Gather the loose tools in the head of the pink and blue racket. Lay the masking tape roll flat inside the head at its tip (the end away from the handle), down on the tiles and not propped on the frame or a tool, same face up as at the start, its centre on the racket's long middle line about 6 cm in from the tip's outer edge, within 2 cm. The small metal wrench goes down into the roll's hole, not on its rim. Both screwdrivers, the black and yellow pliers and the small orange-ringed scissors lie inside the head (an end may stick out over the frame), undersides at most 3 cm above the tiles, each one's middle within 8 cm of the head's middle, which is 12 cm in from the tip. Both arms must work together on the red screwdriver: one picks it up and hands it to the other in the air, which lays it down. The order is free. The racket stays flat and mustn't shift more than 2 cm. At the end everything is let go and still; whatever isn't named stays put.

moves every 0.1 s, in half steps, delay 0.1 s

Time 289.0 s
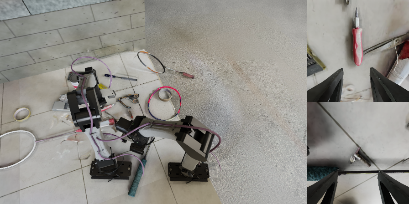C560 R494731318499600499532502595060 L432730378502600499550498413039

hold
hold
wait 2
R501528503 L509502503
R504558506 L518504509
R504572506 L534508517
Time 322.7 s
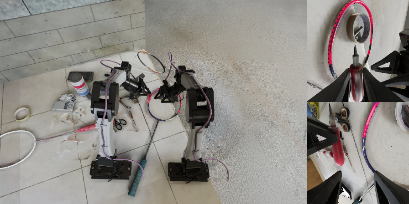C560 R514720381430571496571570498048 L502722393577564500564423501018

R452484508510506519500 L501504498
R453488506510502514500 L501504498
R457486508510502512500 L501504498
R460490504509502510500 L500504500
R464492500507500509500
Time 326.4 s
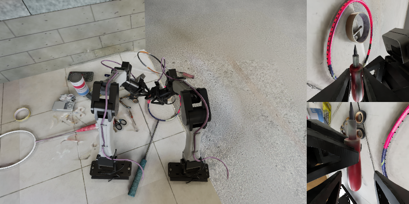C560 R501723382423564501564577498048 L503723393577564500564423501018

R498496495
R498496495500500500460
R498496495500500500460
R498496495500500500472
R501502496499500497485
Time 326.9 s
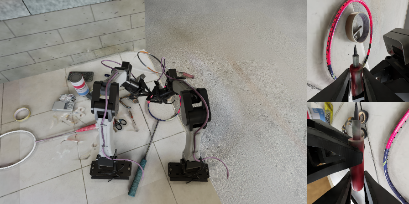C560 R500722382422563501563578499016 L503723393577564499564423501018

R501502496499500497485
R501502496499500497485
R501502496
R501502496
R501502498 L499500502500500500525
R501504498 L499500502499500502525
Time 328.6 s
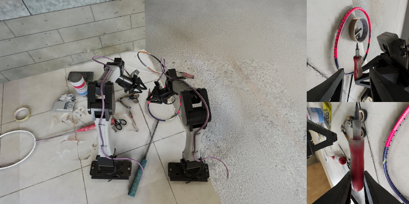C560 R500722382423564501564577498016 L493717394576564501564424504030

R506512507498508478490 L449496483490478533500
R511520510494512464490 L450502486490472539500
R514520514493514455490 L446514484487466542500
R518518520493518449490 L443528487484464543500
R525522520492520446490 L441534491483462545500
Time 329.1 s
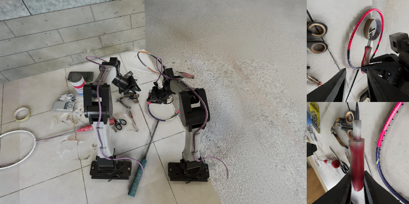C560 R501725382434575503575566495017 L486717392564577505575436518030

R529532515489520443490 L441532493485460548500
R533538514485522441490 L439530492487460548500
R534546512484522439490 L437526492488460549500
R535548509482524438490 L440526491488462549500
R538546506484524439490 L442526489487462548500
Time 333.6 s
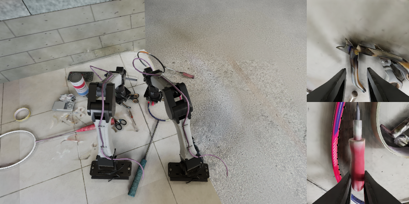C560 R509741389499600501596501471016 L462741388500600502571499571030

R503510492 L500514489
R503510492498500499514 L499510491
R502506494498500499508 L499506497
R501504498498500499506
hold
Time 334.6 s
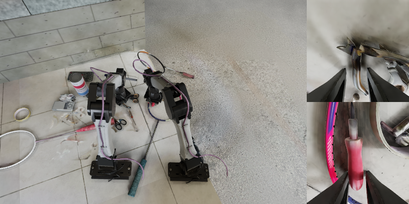C560 R509743388500600500596501471024 L462743387499600501571500571021

L500500500500500500489
L499498497500500500493
L499498497500500500493
L501498498500500500493
R500480500
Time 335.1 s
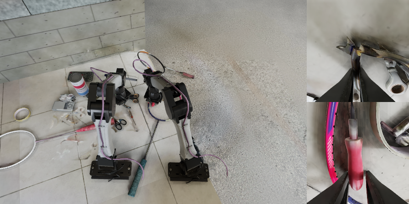C560 R509743388500600500596500471024 L462743387500600501571499571008

R500464500
R504436500 L498486499
R510414497 L499472497
R513406494 L501464498
R529412491 L501434498
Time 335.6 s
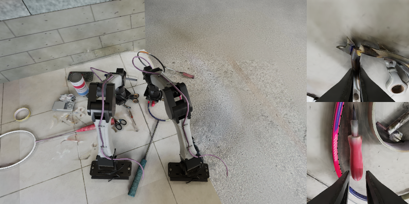C560 R509738388500600498596499471024 L462743387500600501571499571008

R543420488 L503404499
R554430488506498502500 L501382509
R569446485 L522376510508498501493
R580462478 L540384502508494501493
R560472482 L538416495504496501493
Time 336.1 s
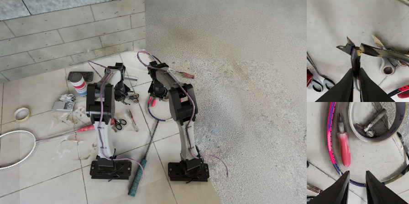C560 R517728387500600498595499470024 L464731387500600499570500571008

R562474487506494502500 L551442489504492501493
R566472488508492503500 L560456488504486501493
R578472484508492503500 L576462490506482500493
R587468489509494503500 L586462491509482499493
R586470491512494502500 L586464493511480500493
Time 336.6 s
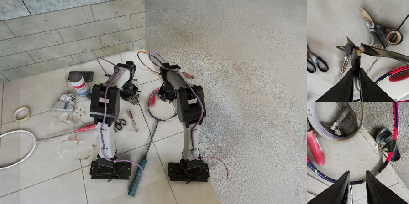C560 R531728382500600495595498470024 L476727383499600496568503573008

R583472488512492502500 L583464494511478500493
R583474488510492502500 L584466497511478498493
R585474489510492502500 L586466498511478498493
R585476489510490502500 L587468500510478497493
R584476486510490502500 L588472498509478499493
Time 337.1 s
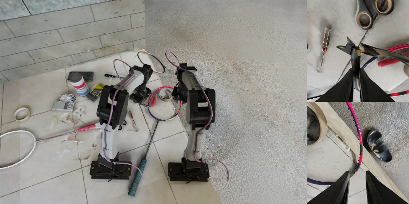C560 R548726380499600496595500470024 L493726379499600498562502578008

R582476485511490500500 L587480496504478500493
R582476485511490500500 L586490491502478501493
R583476484509490499500 L584492491502478501493
R585478484509490499500 L584490491502478501493
R574478485509490499500 L584492491503478499493
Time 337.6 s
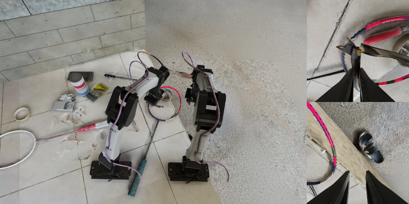C560 R565725377498600497596501471024 L511725376499600500555501583008

R559478485509490499500 L580494491503478499493
R536478490509490499500 L556496493502482501493
R517478494507492498500 L540506496502484501493
R508478496508494496500 L528514500502488501493
R505478498508496496500 L527518501503490499493
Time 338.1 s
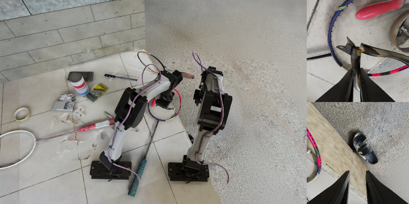C560 R574725375498600497596501474024 L524727373498600500549501587008

R505478498508498496500 L528520506503492499493
R505478498507498498500 L526512505503494499493
R503480497507498498500 L519512505
R503482497507498498500 L514508507505498498493
R503490497 L514508509506498496493
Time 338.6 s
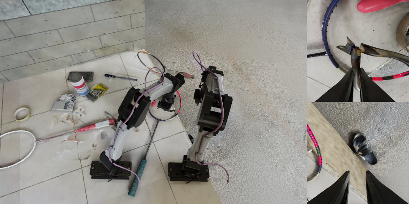C560 R574723375498600499597501475024 L526731373497600499545502589008

R503500497 L510512508
R503506499 L509514505
R502506501 L511510506
R501502503 L509506505
R500502504 L509504503
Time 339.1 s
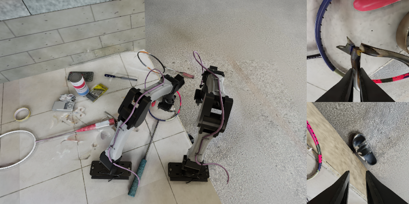C560 R574722374499600500597501475024 L527734373499600500545500589008

L506502502
L506502500
L506502500
L506500500
L506500502
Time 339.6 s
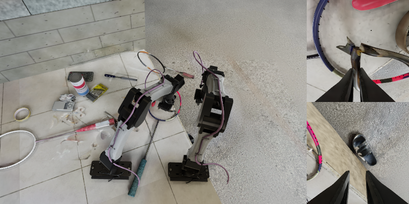C560 R574722375499600501597501475024 L527734373499600501545500589008

L503498503
L503496503
L502494505
L502494505
L502494505
L503496503
L501496503
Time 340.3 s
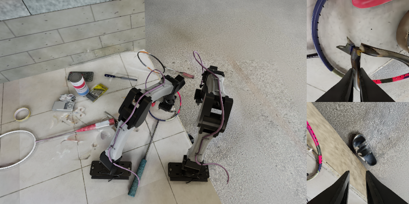C560 R574722375499600501597501475024 L528735373499600501545500590008

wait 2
L492500493
L482500485
L482500485
L485494488
L494480498
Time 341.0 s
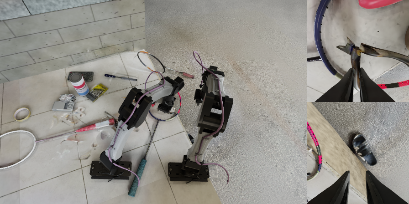C560 R574722375499600500597501475024 L526737372497600499545503589008

L497476501506500496493
L496490500
L494502498
L496516500
L497528501
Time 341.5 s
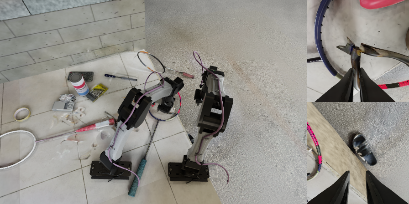C560 R574722375499600500597501475024 L526738371498600500545501590008

L499528502
L499530502
L497524501
L496518500
L494516498
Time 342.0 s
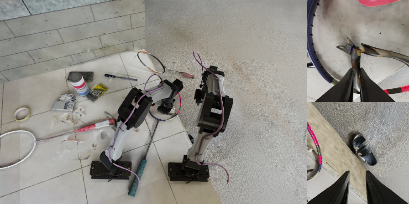C560 R574722375499600501597501475024 L527741372500600502545498589008

L493514495
L493514495
L491514495
L493514495497500503514
L495512496497500503512
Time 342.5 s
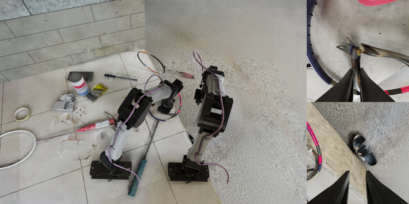C560 R574722375499600501597501475024 L526742372500600502545498589009

L497508497497500501509
L497508497
L499506497
L499504497
L499488497
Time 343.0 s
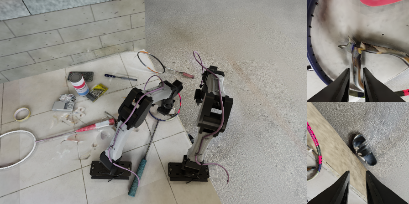C560 R574722375499600501597501475024 L526743372499600501545499590019

L501470498
L496432499
L493394502
L471388502503510499513
L449396500503520497513
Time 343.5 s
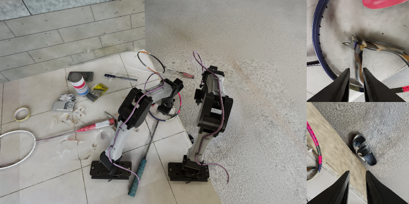C560 R574722375499600501597501475024 L526738371498600499545502589021

L422424497503528499508
L408454496501534498500
L407478493500536500500
L414484496503540499500
L423480506507540494500
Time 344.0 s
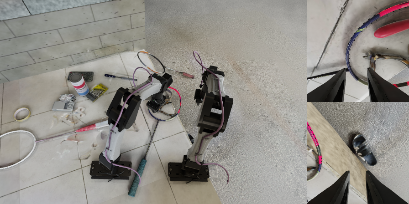C560 R574722375499600501597501475024 L510730370496600497557504582031

L428478512509542493500
L427478514512540491500
L425480513511540493500
L426482511511542493500
L431480513511540493500
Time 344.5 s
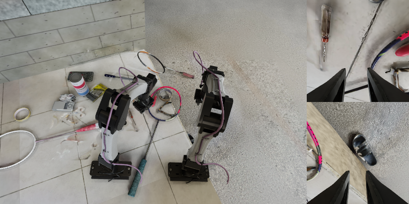C560 R574722375499600501597501475024 L493731369497600496572505569031

L452480514510532495500
L461480513510530495500
L465480513510526495500
L462480510510522495500
L466478511510520495500
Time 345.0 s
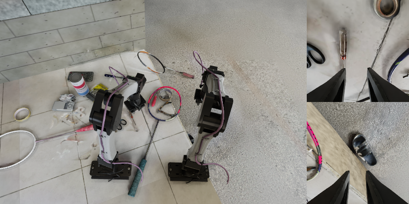C560 R574722375499600501597501475024 L482732369498600496583503555031

L476478513510516495500
L481478512510514495500
L483480511510512497500
L481478510510512497500
L483478511510510497500
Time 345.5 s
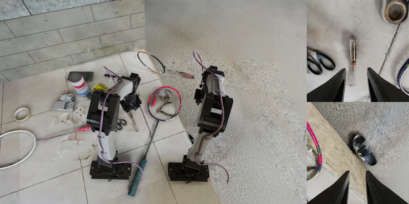C560 R574722375499600501597501475024 L477733369499600496587503549031

L481478510510510497500
L486478510510508497500
L490478509511506498500
L496478511511504498500
L498476512511502498500
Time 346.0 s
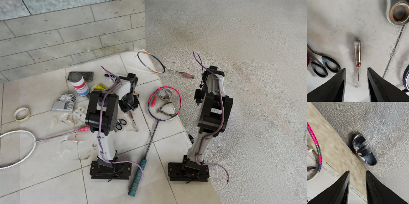C560 R574722375499600501597501475024 L475733369499600496589503545031

L498476512511500498500
L498476512510500497500
L498480512510500497500
L497490508
L500496504
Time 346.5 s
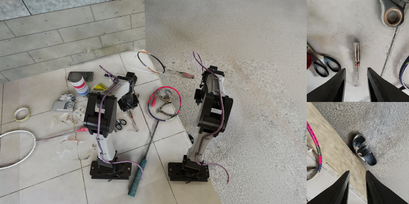C560 R574722375499600501597501475024 L475730370500600501589499545031

hold
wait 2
L500530500
L500560500
L499558497
L501558503
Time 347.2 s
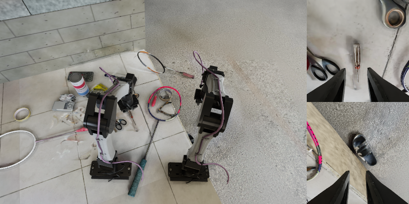C560 R574722375499600501597501475024 L475733370500600502589499545031

L502556507
L502552505
L500548500
L499534502
L500524500
